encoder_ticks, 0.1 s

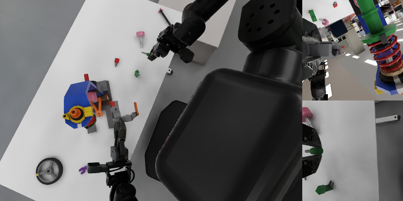R joints -39 -80 91 -113 82 -4 31, 313 -347 71, 42 5 -91, 4 100 7, 16. L joints 4 27 -32 -76 67 12 -63, 303 11 175, 33 -92 21, -50 2 87, 26. Camera 161 16 958, 7 -16 -98, -93 -38 0
1609,1136,3086,757,2985,2003,2399,16,2093,2360,1687,1186,2808,2184,1326,26

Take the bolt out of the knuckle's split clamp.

1629,1153,3099,777,3015,2036,2399,0,2093,2360,1687,1186,2808,2184,1326,0
